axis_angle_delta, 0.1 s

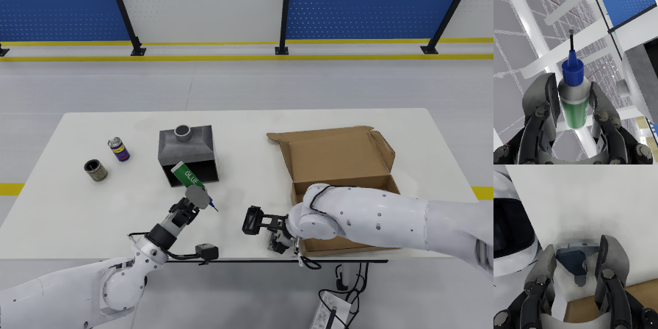R 419 -33 20, 6 36 -93, 96 -26 -4, 47. L 465 151 213, 81 -57 11, 40 41 -82, 34. Camera 145 25 774, 58 2 -81, 1 -100 -2

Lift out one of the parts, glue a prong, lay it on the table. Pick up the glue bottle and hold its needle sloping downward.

right position: -0.2 -0.1 -0.7; rotation: -0.40 -0.41 0.82 4.6; gripper: 0.4
left rotation: -0.93 0.37 0.06 0.1; gripper: 0.0
